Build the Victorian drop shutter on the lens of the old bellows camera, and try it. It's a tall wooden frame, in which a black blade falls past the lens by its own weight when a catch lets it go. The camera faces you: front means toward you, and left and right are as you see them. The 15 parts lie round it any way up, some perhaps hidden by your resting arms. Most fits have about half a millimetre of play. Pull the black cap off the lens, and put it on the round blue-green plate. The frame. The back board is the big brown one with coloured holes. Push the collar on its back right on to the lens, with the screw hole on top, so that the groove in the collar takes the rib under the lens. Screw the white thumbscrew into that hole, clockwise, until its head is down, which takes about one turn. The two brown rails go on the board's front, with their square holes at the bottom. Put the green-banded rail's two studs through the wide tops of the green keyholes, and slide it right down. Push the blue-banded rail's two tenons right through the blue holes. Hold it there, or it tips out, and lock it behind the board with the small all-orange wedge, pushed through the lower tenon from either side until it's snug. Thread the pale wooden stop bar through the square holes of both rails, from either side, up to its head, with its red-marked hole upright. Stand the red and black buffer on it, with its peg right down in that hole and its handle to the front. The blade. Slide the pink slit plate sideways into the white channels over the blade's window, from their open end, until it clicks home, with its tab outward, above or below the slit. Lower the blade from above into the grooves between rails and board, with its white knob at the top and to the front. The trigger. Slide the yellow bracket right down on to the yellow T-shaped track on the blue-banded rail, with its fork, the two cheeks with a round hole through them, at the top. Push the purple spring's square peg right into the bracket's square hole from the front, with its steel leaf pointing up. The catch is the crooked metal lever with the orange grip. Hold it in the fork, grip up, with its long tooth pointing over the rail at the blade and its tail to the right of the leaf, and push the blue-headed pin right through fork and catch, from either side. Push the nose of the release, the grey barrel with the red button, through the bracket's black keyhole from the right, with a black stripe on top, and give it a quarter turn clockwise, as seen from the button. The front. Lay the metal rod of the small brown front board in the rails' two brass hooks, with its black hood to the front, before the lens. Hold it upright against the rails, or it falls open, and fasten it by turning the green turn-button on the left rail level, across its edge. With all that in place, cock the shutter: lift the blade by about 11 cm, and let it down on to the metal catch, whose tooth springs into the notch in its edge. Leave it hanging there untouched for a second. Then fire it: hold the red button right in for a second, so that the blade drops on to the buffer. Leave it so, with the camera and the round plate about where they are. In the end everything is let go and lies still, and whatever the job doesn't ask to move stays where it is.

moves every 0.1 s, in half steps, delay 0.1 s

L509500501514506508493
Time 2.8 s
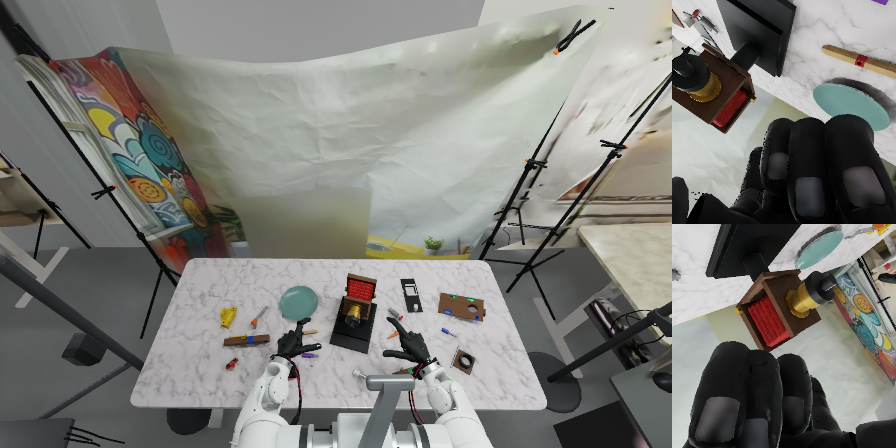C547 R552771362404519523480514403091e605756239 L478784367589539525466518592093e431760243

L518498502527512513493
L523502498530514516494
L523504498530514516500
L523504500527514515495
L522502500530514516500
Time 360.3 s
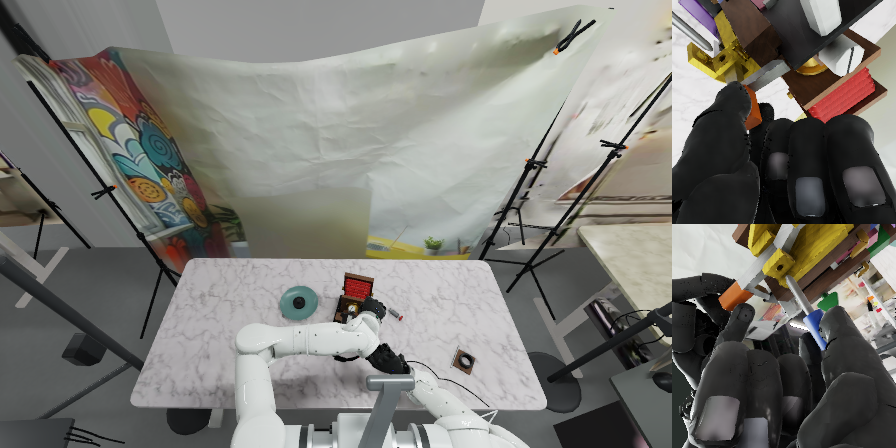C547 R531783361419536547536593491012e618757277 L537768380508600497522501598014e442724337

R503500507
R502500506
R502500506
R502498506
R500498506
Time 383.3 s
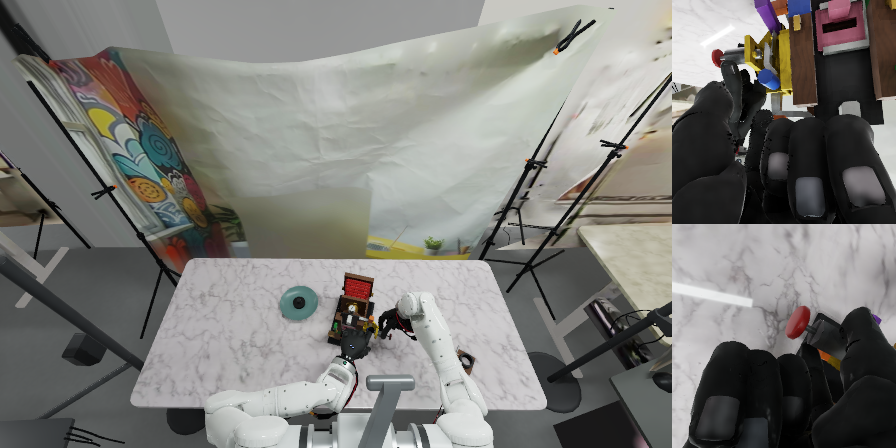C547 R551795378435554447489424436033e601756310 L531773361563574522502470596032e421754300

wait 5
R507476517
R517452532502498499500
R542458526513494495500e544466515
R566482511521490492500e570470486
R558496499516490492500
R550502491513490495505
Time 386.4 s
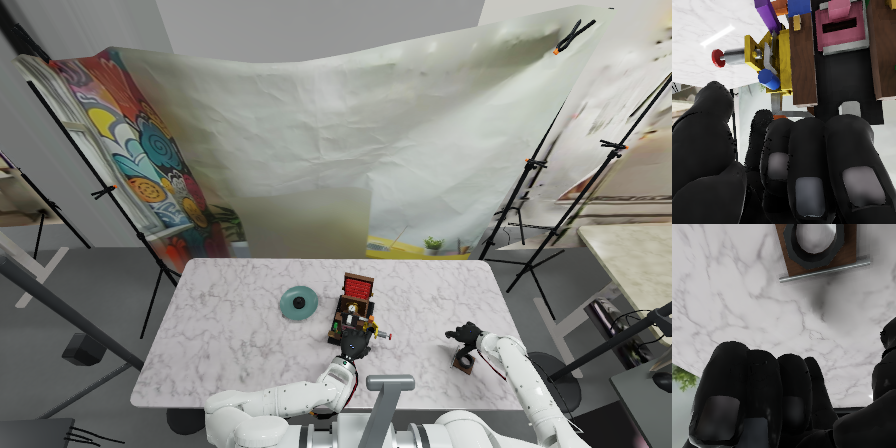C547 R629802368469593482515486402065e640725266 L531773361563574522502470596032e421754300

R568522482513494495500
R561518485513494495500
R553516486511496496500
R543514490507498497500
R533512491506498498500
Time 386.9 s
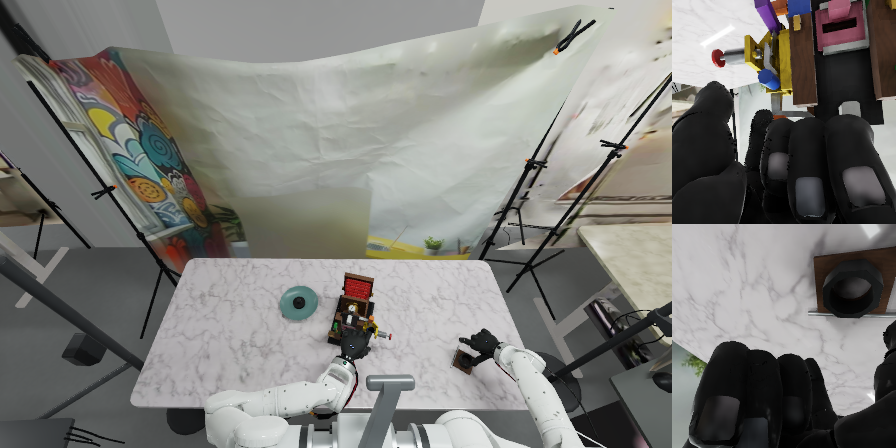C547 R643805365473596491520496402065e640726263 L531773361563574522502470596032e421754300

R521516492
R510520494502500499500
R505520496504498499500
R506518498
R506518498
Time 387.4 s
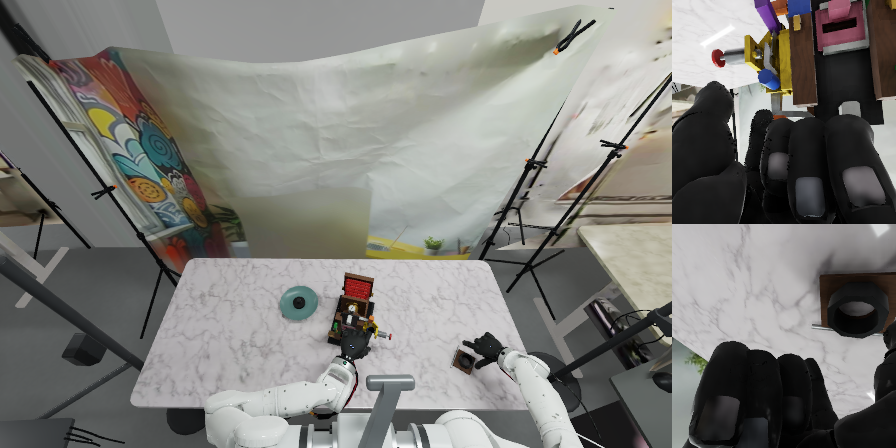C547 R645809364474596493522499403065e639727263 L531773361563574522502470596032e421754300

R507518497502500499500
R506516498
R506510498
R504504499
R504502499
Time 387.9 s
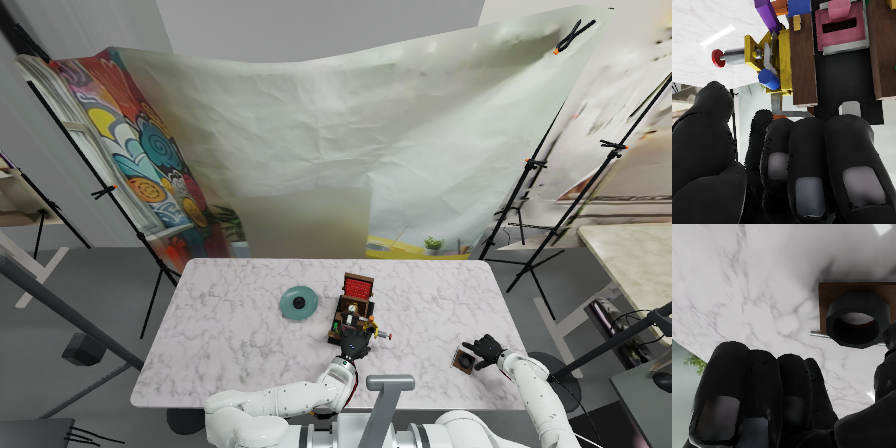C547 R646812364474596494523500403065e639728264 L531773361563574522502470596032e421754300

hold
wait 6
R497520499501502497500
R496534500
R492536497
R496524501
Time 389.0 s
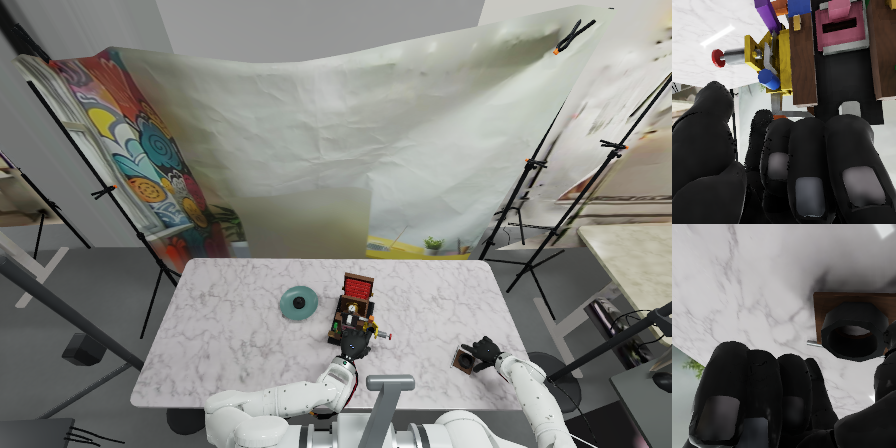C547 R645817363475597494522500402065e638731264 L531773361563574522502470596032e421754300

R496520501500502500500
R496516501
R496514500
R498510501
R496512501
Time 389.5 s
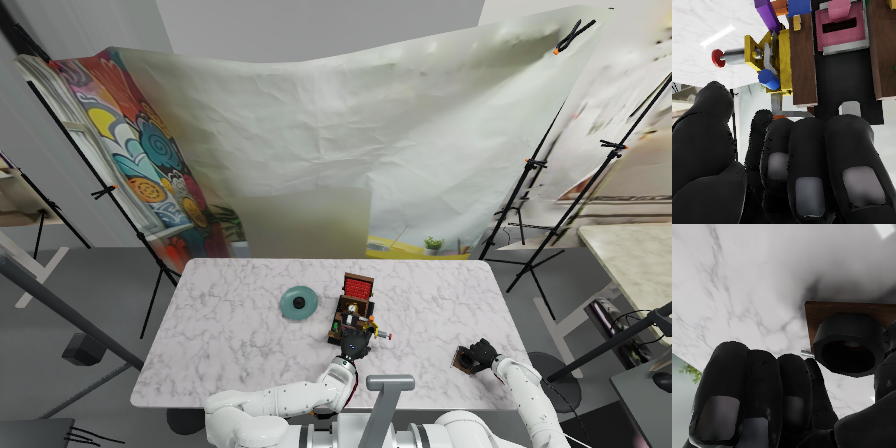C547 R644821363475597494521500402065e636734265 L531773361563574522502470596032e421754300

R496512501
R496510500
R498504501500502500460
R498502501500502500460
R500500500500500500460
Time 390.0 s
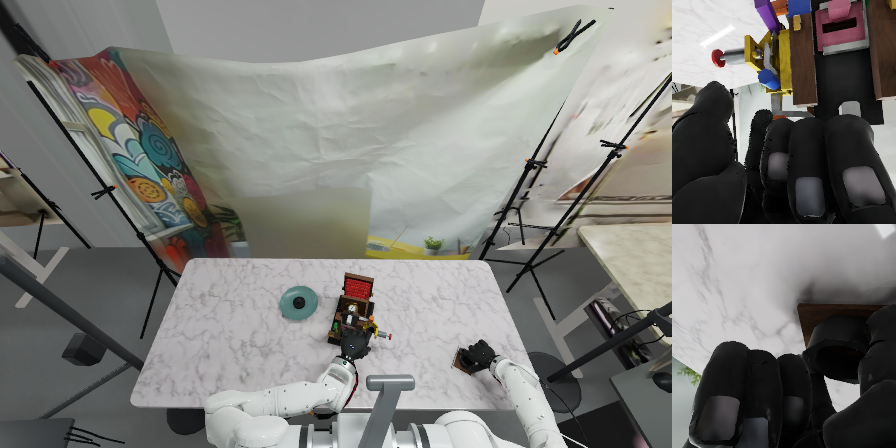C547 R644823363475597495520500402050e636735265 L531773361563574522502470596032e421754299

R500500500500500500460
R500500500500500500460
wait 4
R498466501498498501490 L475478484489504494500
R498432501496496501490 L451458468474510489500
R491416516496490500490 L446452478476510488500
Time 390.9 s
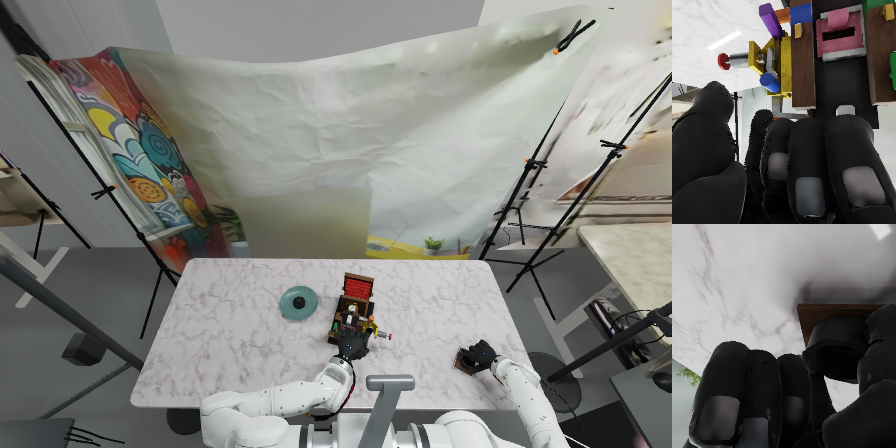C547 R644817363475596493521498402050e637731265 L526770357567574511505481598032e416751297

R483426522494484500490 L453462490483508489500e451466457
R479430523494484502490 L454472497484506491500e456468459
R488454518498492501490 L470482499490502495500
R484454519497492499490 L469486510492504495500
R478446519492488501490 L459494511484508491500
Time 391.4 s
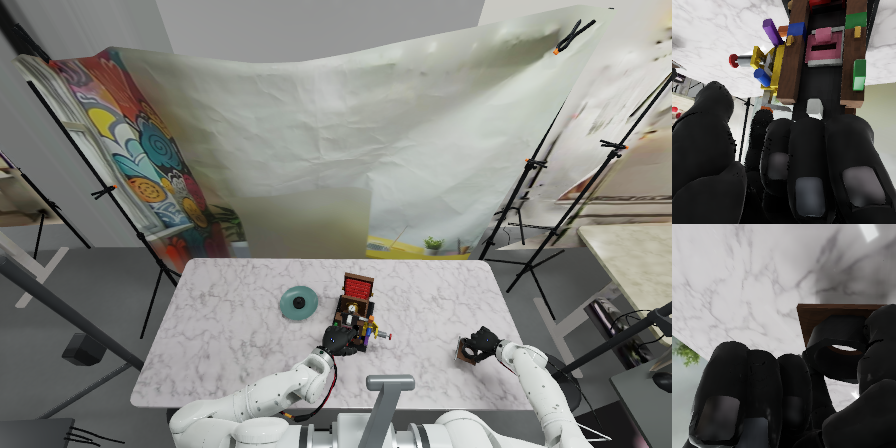C547 R640803366475596485531493405049e641722268 L518765355572569495511495599032e405742289

R476428531494484502490 L444492522482506492500
R486456518498490501490 L463494516490502495500
R469470510496488500490e509458524 L464498523490502497500
R449464507490482502490e510452531 L457502523483508494500
R442454510489480500490 L443504535483506494500
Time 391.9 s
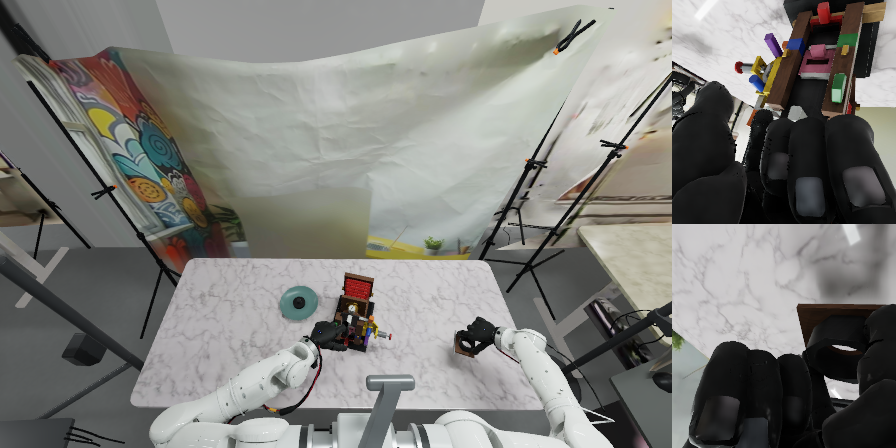C547 R633790371476594476542488410049e643714273 L507764359576562480517510598032e399734286

R435474499496478495490 L443508546480506493500
R426484497505474492490 L444516550477508490500
R441492491504480494490e503462507 L455512543484504493500
R443496490508480493490e504426520 L460518547483504494500
R438504483512476487490 L463522553477510490500
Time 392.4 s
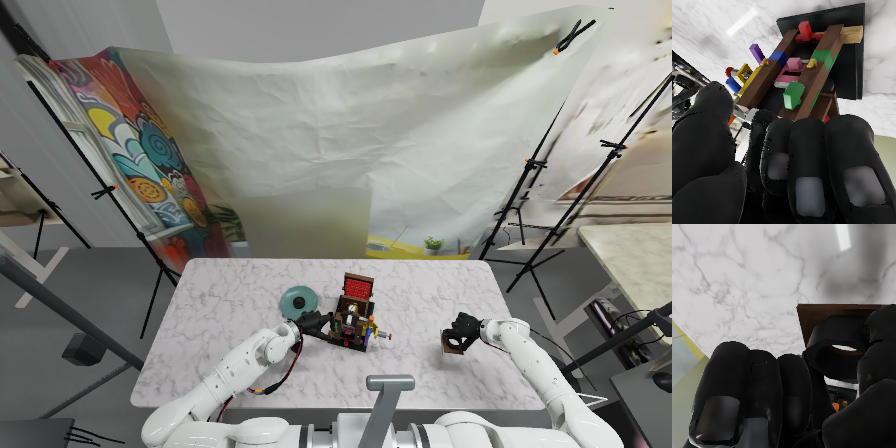C547 R619786371487596475556487419049e644706277 L496768368578551464526526593032e399731288

R445508479506480489490e497436520 L466520550482504492500
R442512477506480489490e497464514 L466522550483504494500
R433512481512476487490 L468530551477510492500
R439508481509480490490 L470526550482506492500
R440512478508482493490 L482512526492500497500
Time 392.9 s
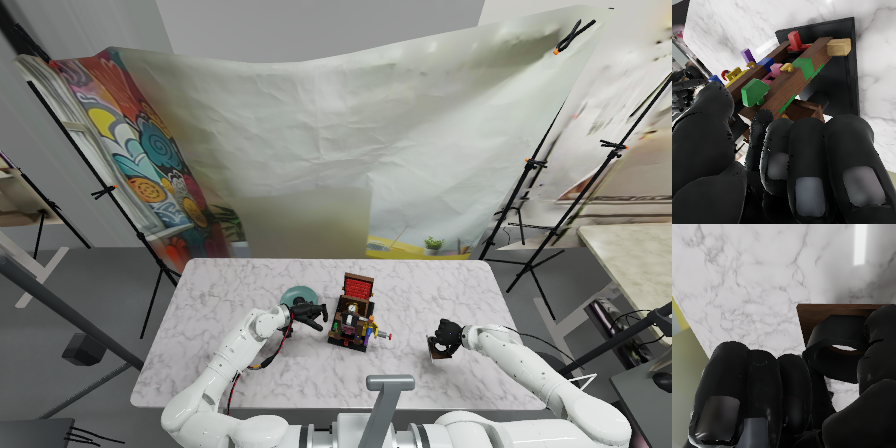C547 R604789366502599483569487429049e644697280 L488774380578537450535540584032e404737296

R436514480511478489490 L495502508
R438512479509480490490
R437510482511480489490
R432514479513478489490
R433510481510482494490
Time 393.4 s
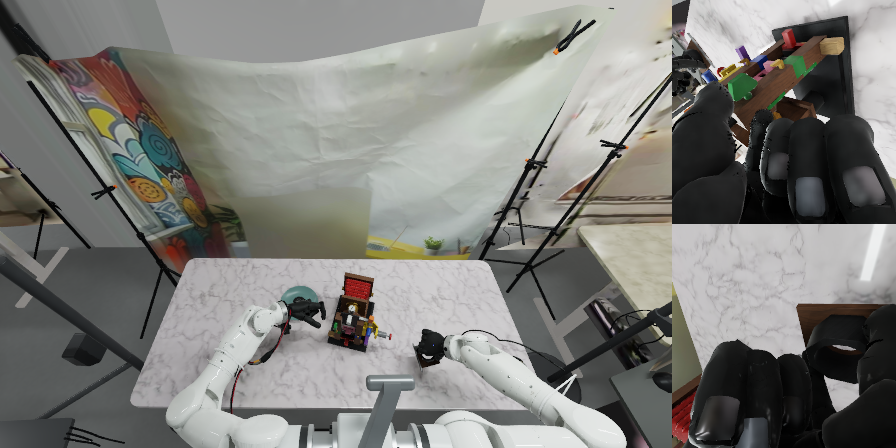C547 R590794361516599495579484441049e644708277 L487774381579536450535541584032e405738298

R434506485509482490490
R431510482509478484490
R438508483506480487490
R439504485506482487490
R435504487509480484490
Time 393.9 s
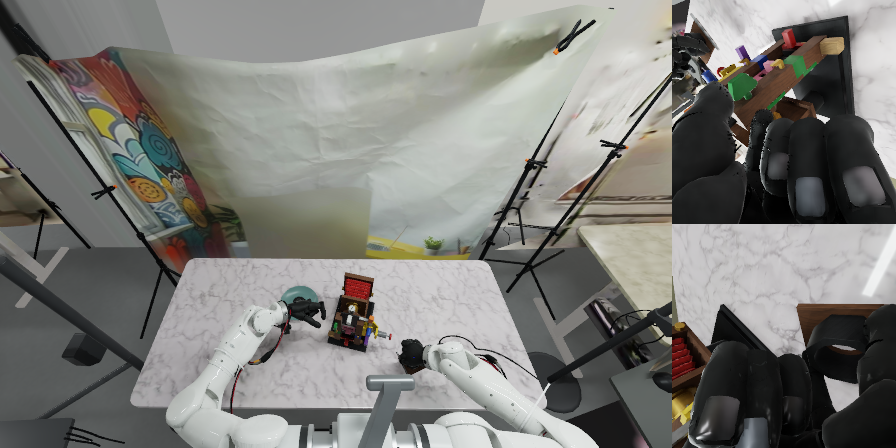C547 R576797357529596505585477453049e640727275 L487774381579536450535541584032e405738298

R439504485506482489490
R442502488508480486490
R434502489510478481490e475542535
R440500489506482489490e482524537
R443496490508480486490
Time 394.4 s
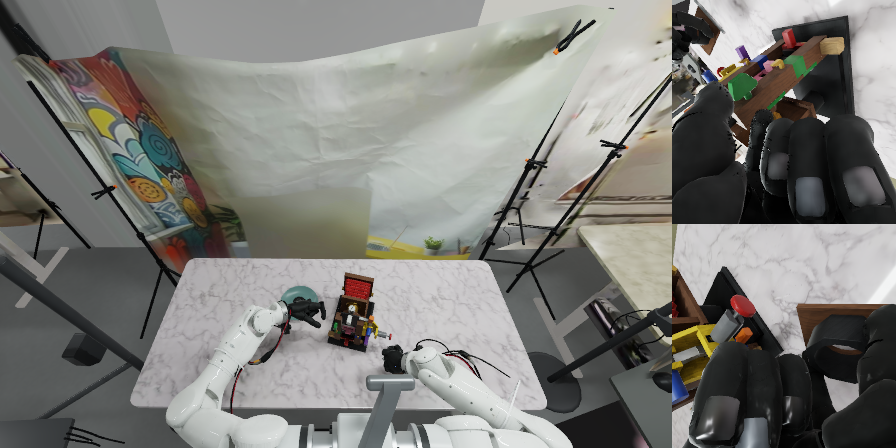C547 R560798354539590517589468467049e633739280 L487774381579536450535541584032e405738298

R437494492510478481490
R441494491506482489490
R447492497508482486490e476514554
R438488500509478479490e476494593
R448490499508482486490
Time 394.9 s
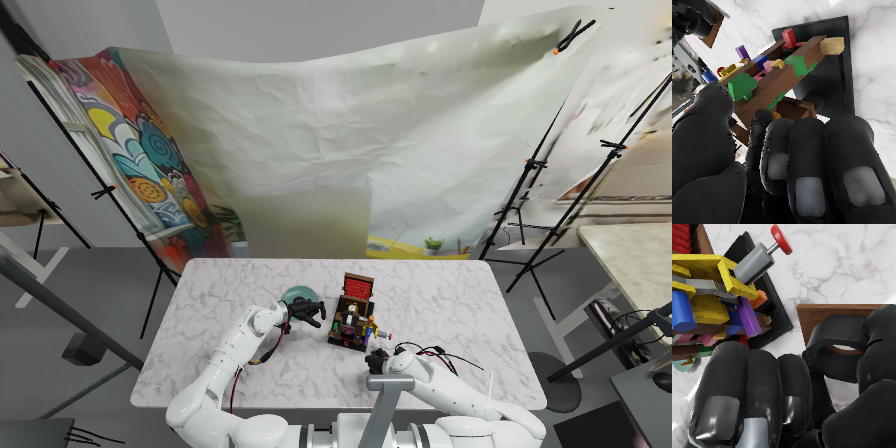C547 R545796353548582531587456479049e625746291 L487774381579536450535541584032e405738298

R458490501516486485490
R454486503525486482490
R442482501528482483490e460498569
R446478504527482481490e457492572
R447476508527482481490
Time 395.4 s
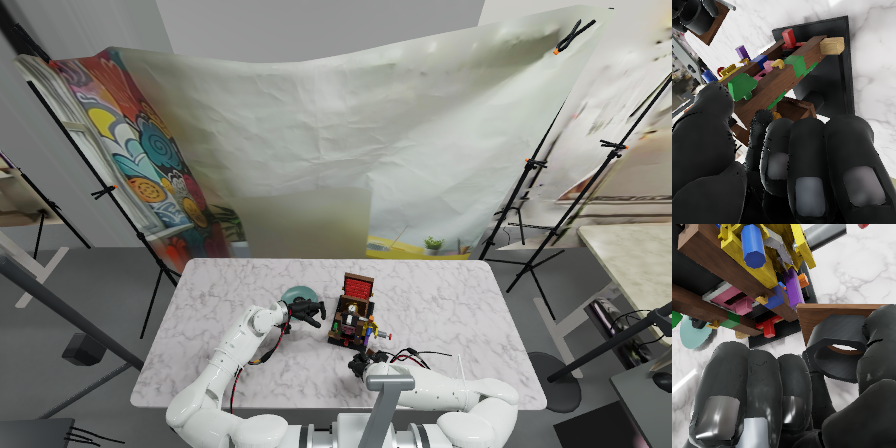C547 R533792354554565553583448481049e616746309 L487774381579536450535541584032e405738298

R447474512529482480490
R449472513529482480490e440478573
R449472513529482480490
R452472514531484480490
R452474514529484480490
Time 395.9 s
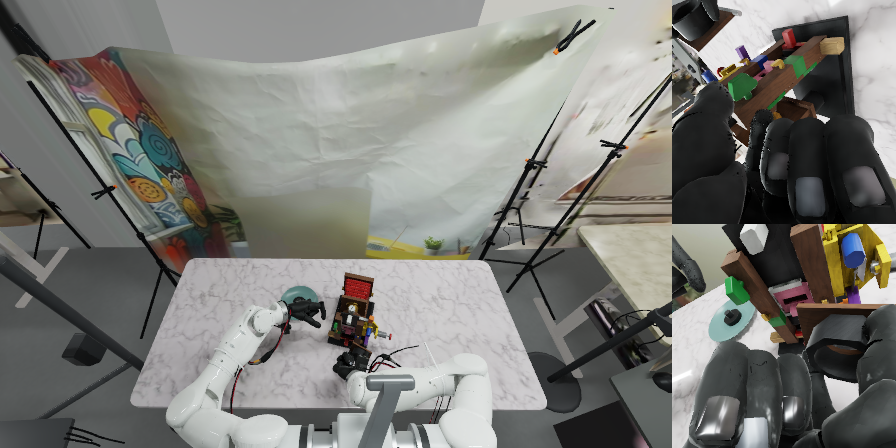C547 R519785357553539575576439478049e601742325 L487774381579536450535541584032e405738298

R452472519529484480490e432460556
R456474519530484482490e433458549
R475484514519490488490
R482488514517492489490
R477486518520490486490e459464527
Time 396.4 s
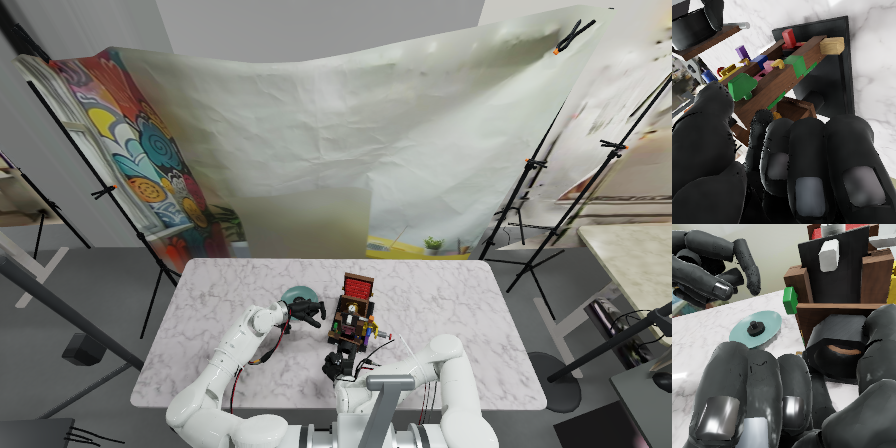C547 R509779360547516587571435474049e587735335 L487774381579536450535541584032e405738298

R479486517519490488490e456454530
R493492522512494493490
R504500520507498495490
R505502519e483460517
R505502518e478450521
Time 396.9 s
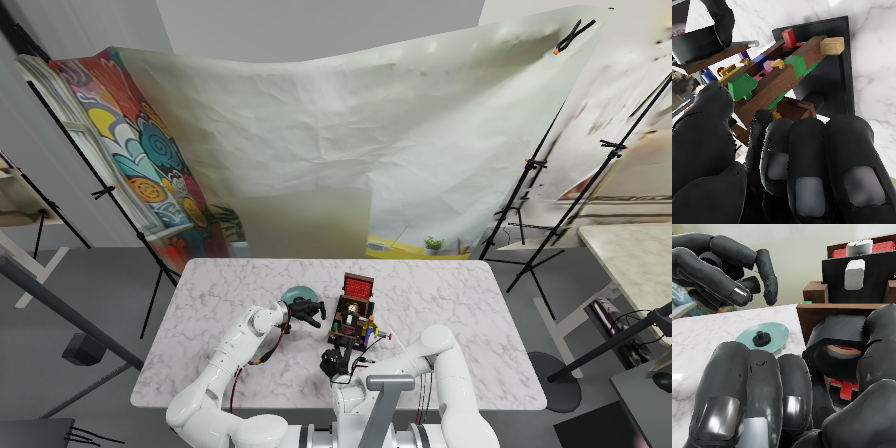C547 R507779364543506590569433471049e581728339 L487774381579536450535541584032e405738298

R505498518506498498490
R506502515
R505502513503498497490e481460512
R504498511e481462512
R500496506
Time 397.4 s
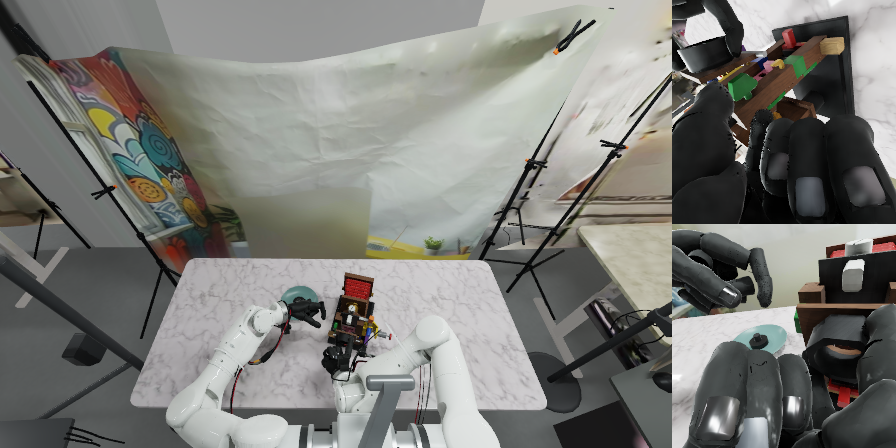C547 R508779368542502591568433470049e577720342 L487774381579536450535541584032e405738298

hold
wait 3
Re485478506
hold
R500496504
hold
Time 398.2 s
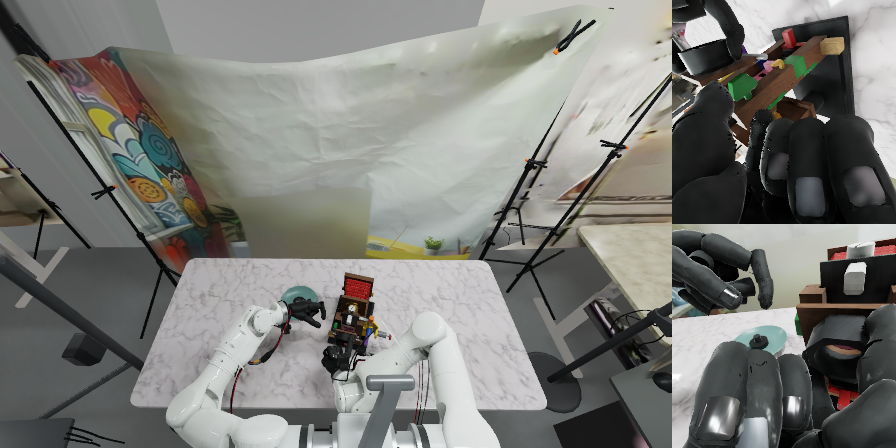C547 R508779368542502591568433470049e575716343 L487774381579536450535541584032e405738298

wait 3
R503500503
R505502509499500503490
R507502512e493474505
R507502512e487470505
R505498513
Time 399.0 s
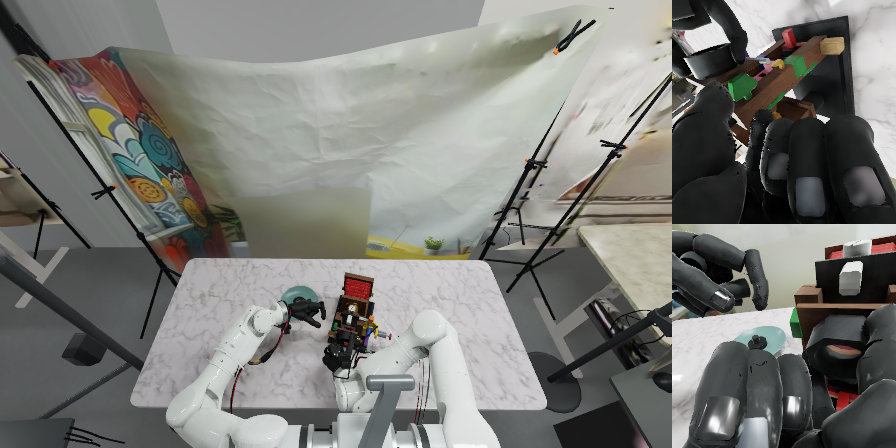C547 R509779370542503591569434470049e575713344 L487774381579536450535541584032e405738298

R505500513
R505500513
R506500515
R506498515e494480502
R505498513e493480503
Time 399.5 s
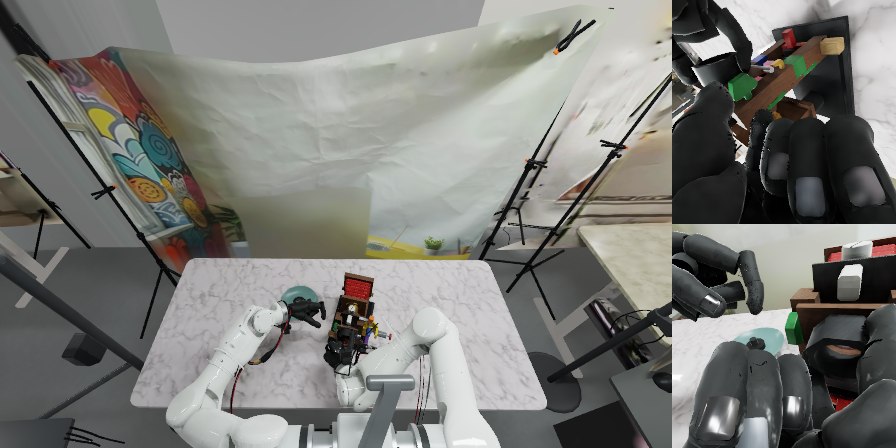C547 R510779373542503591569434470049e574710344 L487774381579536450535541584032e405738298

R501504508498500501490
R501512504494500502490
R501510504494500502490
R504508509488500502490
R502508512481500505490
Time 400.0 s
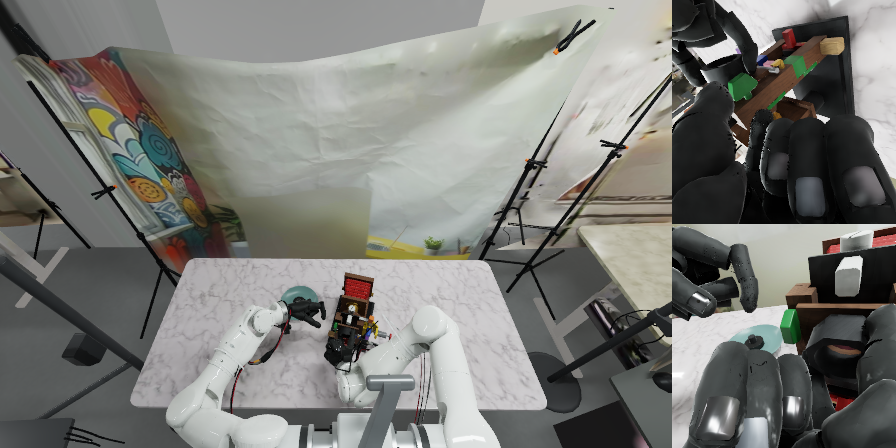C547 R510782374542509590569433475049e574707345 L487774381579536450535541584032e405738298

R501500508487500505490
R499496503
R500498500
R501502502496500501490
R501504504494500500490
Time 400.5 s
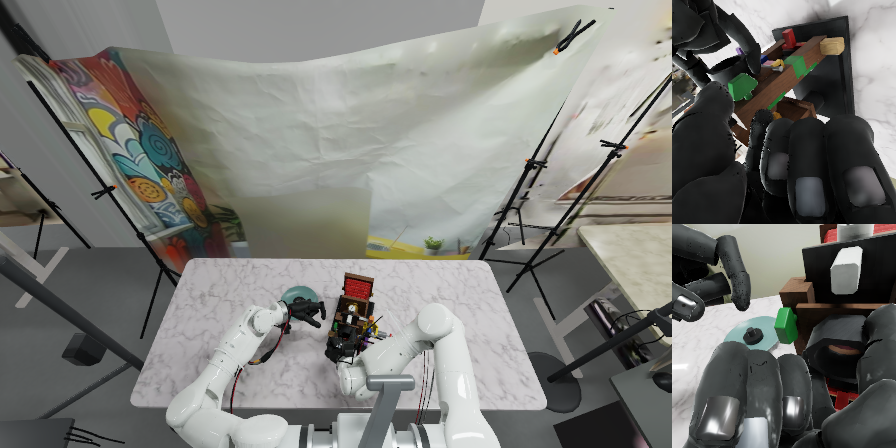C547 R510783375542516589571432480049e577704345 L487774381579536450535541584032e405738298

R500500504494500502490
R499502503494502502490
hold
hold
hold
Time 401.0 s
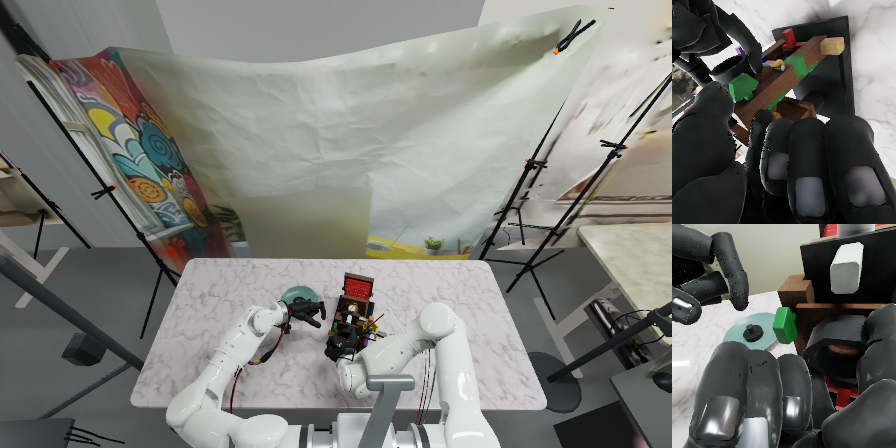C547 R510783376542519589571433481049e578703345 L487774381579536450535541584032e405738297

hold
L503506497514504499492
L506512493530506499492
L509516490533508498491
L509514490535508497494
L512510491535506497492
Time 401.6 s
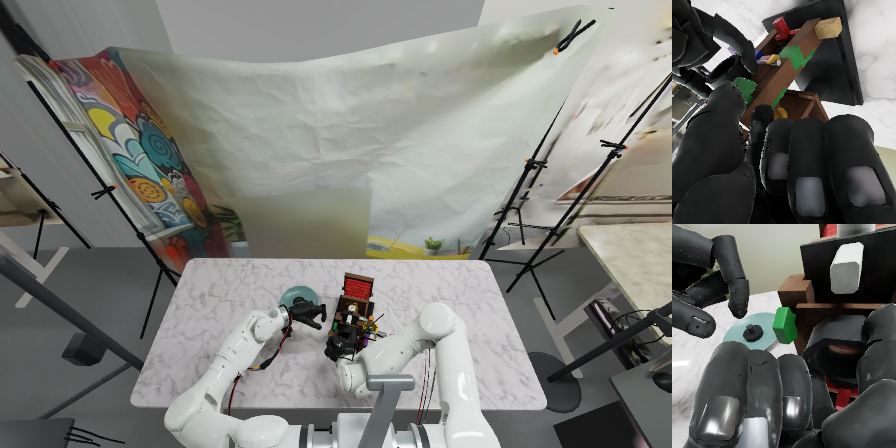C547 R510783376542519589571433481049e578703345 L489776380577547456540519590018e405739295

L513508490535508497494
L516504492535508497495
L519502493533508496500
L512500493518504497500
L510500494506502498506
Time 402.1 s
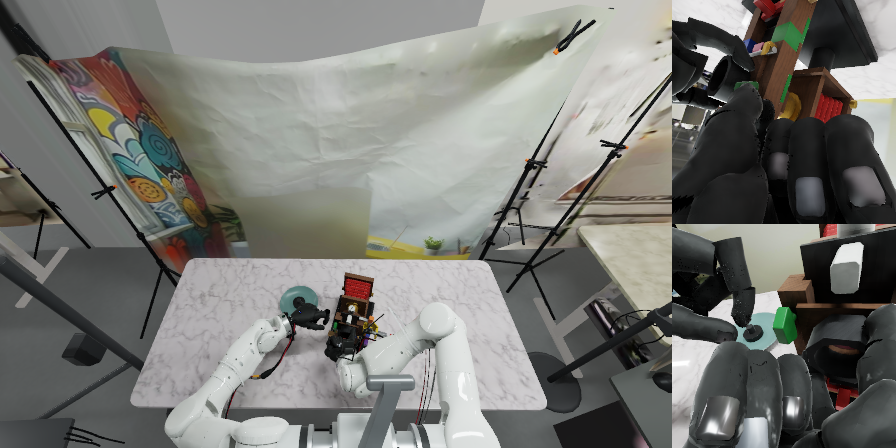C547 R510783376542519589571433481049e578703345 L493778378575556466546493589002e405742291

L511500496504500500505
L514500497506500500500
L516500496
L515500494504502499500
L510502494504502499505
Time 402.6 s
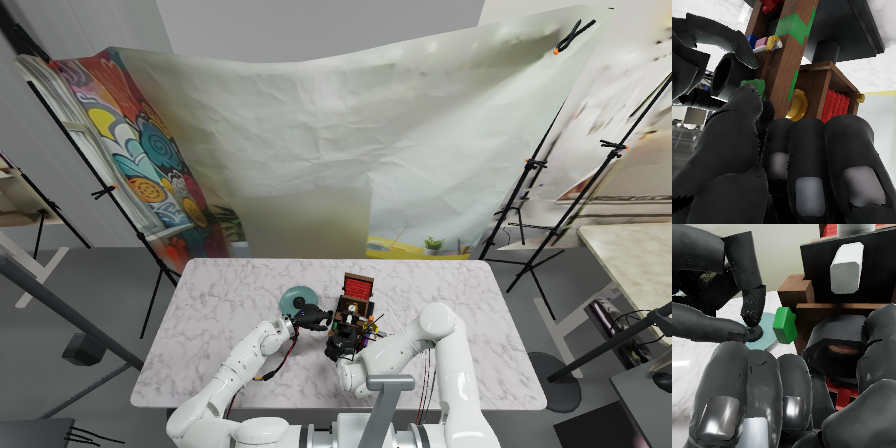C547 R510783376542519589571433481049e578703345 L496777378575558468546489588002e406743291

L505502496502500499505
hold
hold
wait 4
L504502499
L508502499
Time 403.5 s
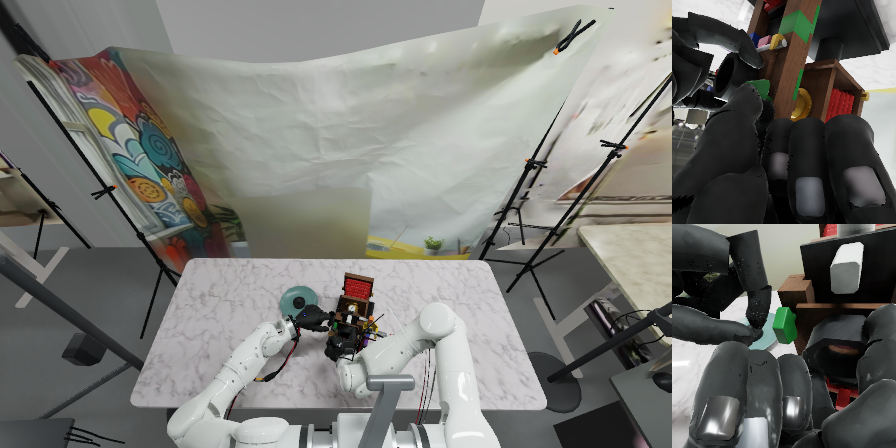C547 R510783376542520589571433481049e578703345 L497778377575558469546488588002e406743291

L512502498
L514500497500502500500
L511498496
L509496496
L509494496
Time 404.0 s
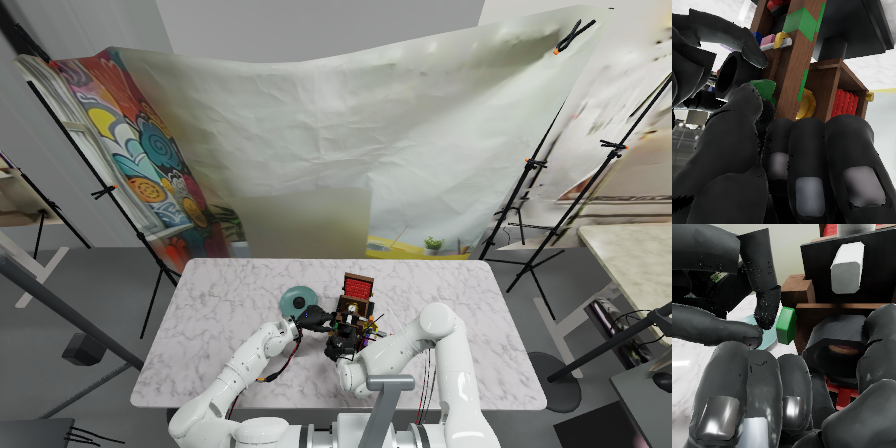C547 R510783376542520589572433481049e578703345 L499778377575558468546488588002e407744291

L512494498
L512494498
L512494498
L510496498
L511496496
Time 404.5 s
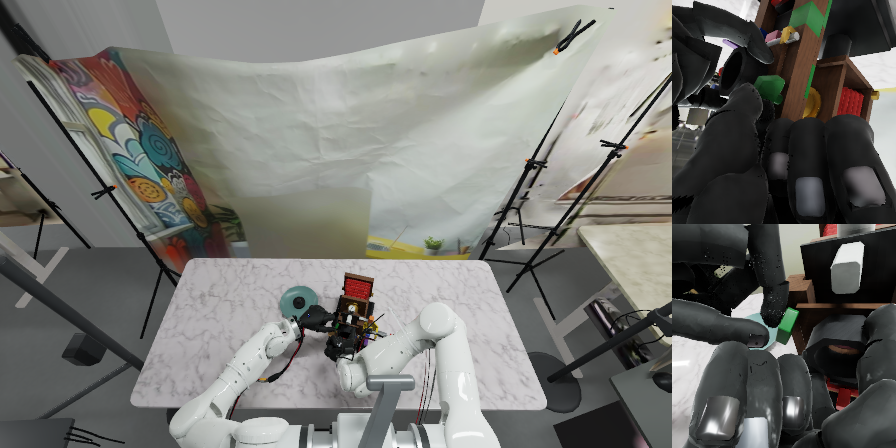C547 R510783376542520589572433481049e578703345 L501777376575558468546488588002e407744291

L511498496
L513500495
L513502495
L513504495
L511506496
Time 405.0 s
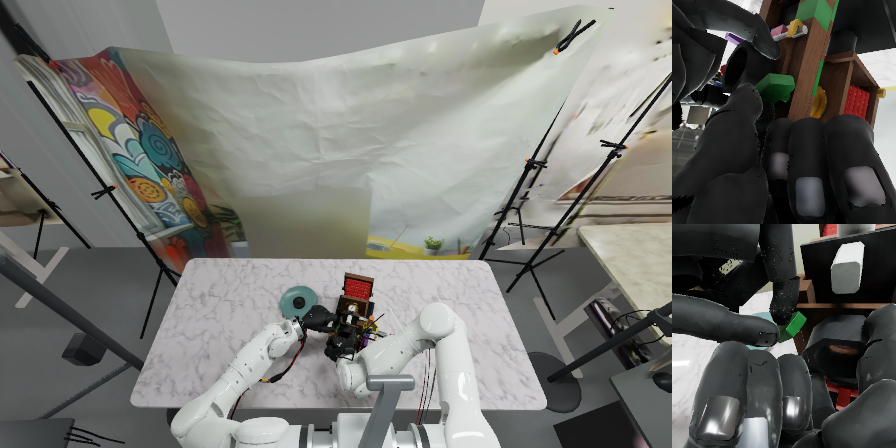C547 R510783376542520589572433481049e578703345 L504776376575558469546488588002e408745292

L509508496
L505508496
L503510497
L501510497
L501508497
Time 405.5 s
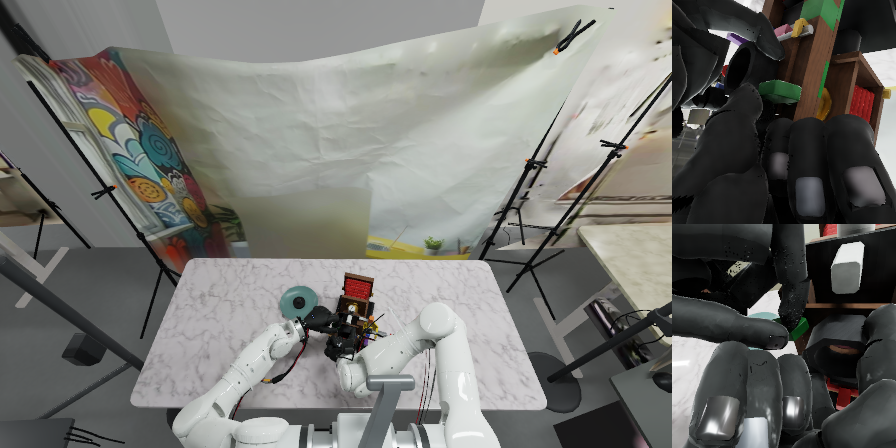C547 R510783376542520589572433481049e578704345 L505777376575558469546487588002e408746292

L499508498
L499508498
L499508498
L499508498
L499506498
L499506498
L499506498
R502500499500500500530 L499506498
R502500499500500500530 L499506498
R502500499500500500523 L499506498
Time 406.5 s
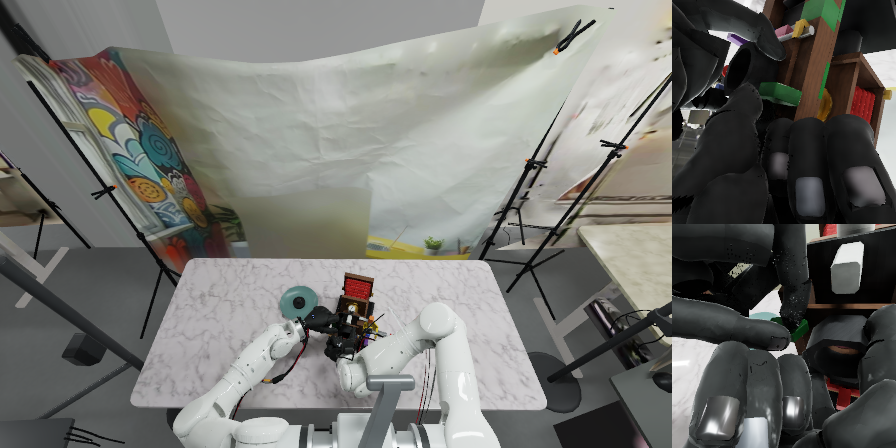C547 R510783376542520588571433481070e578703345 L505777375575558468547487588002e409746292

R500500500500498500505 L499506498
L499506498
L499504498
L499504498
L499506498
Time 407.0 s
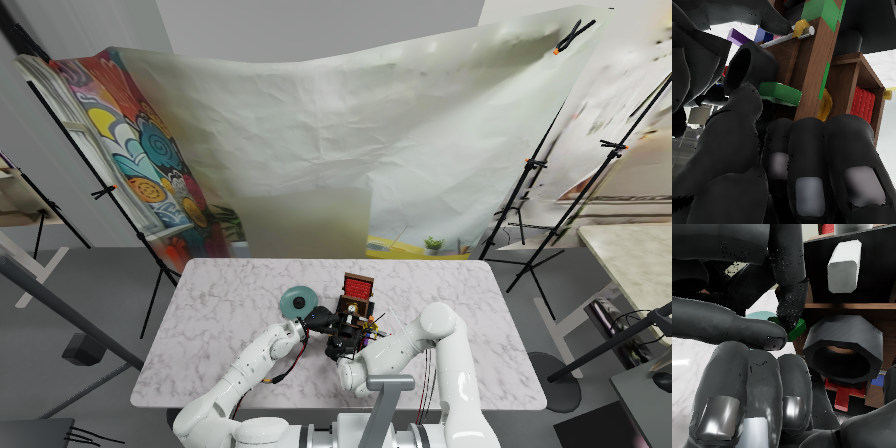C547 R510783376541520589572433482073e578704345 L505777375575558468547487588002e409746292

L499506498
L499504498
L499504498
L499506498
L499506498
L499504498
L499504498
R500500494 L499506498
R498500488 L499506498
R496504478 L499504498
R493504471 L499504498
R491504467 L499506498
R492504469 L499506498
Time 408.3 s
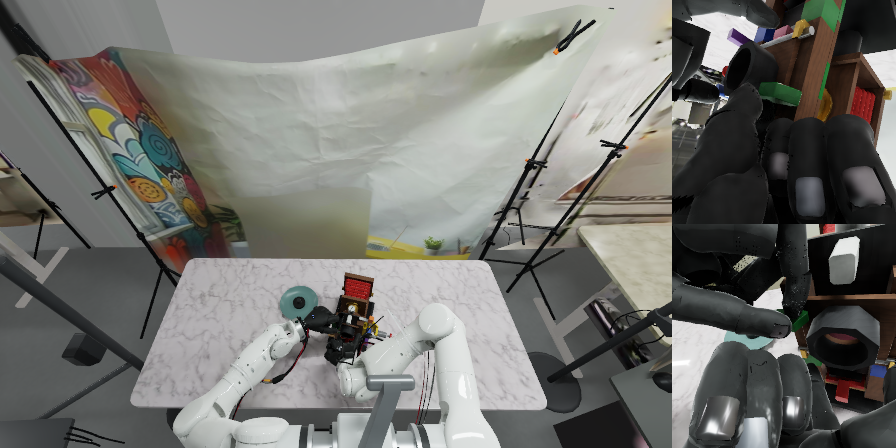C547 R510783371542519589572433481073e577705345 L505777375575558468547487588002e409746292

R492504475 L499504498
R493504483 L499504498
R494502485 L499506498
R496502484 L499506498
R495502482 L499504498
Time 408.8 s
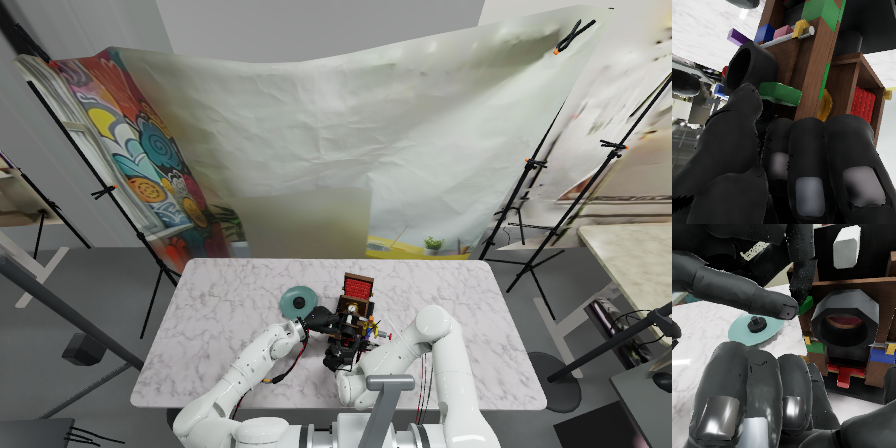C547 R509784367541520589572433481073e576707345 L505777375575558468547487588002e409746292

R495502482 L499504498
R494502485 L499506498
R496502491 L499506498
R498502494 L499504498
L499504498
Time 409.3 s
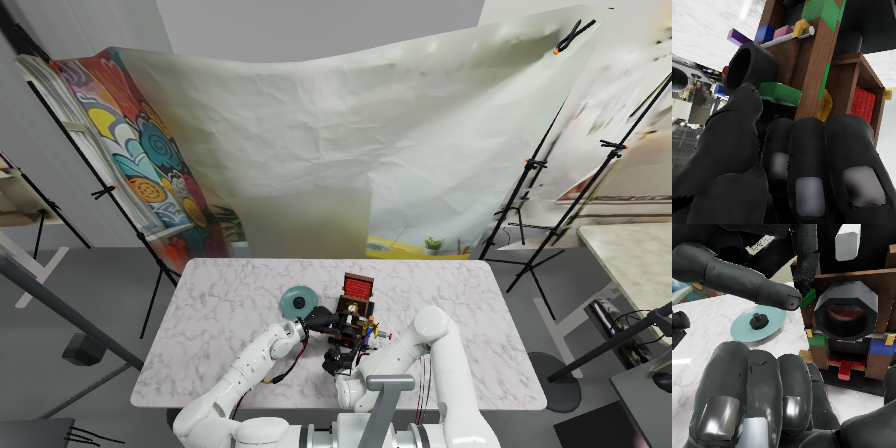C547 R508784365541520589572433482073e575709344 L505777375575558468547487588002e408745292

L499506498
L499506498
L499504498
L499504498
L499506498
L499506498
R504498483490512502500 L492484495504504505500
R509496467479524506500 L484464491509508507500
R504492462476526509495 L487458494521516511500
R507492463476526509495 L491462499528520513500
R507492463478526509500 L496468501530520512505
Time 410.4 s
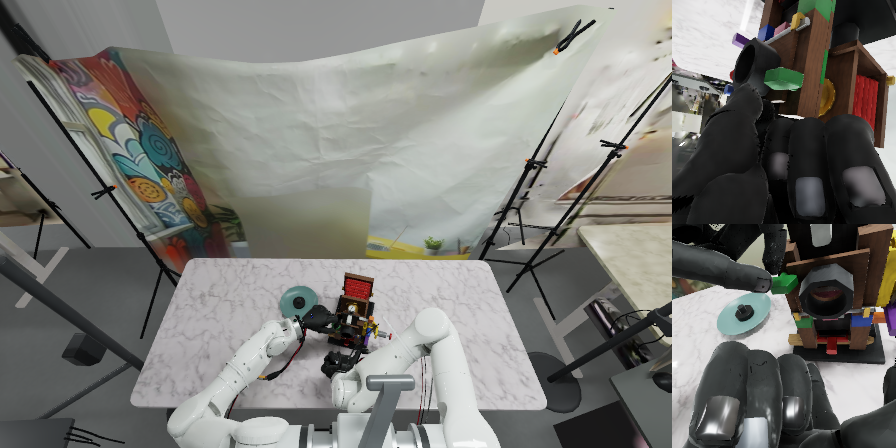C547 R511784357556536575571432480072e575711344 L503773373567568468557482580002e406742293

R509492462478528509500e488484502 L499472503531520514505
R509494462475528508495e486472503 L503474501531520514505
R507490467477526507495 L506474500531520514500
R510492470478526509500 L510478498528520513505
R513494472478526509500e505470502 L513478499528522513500
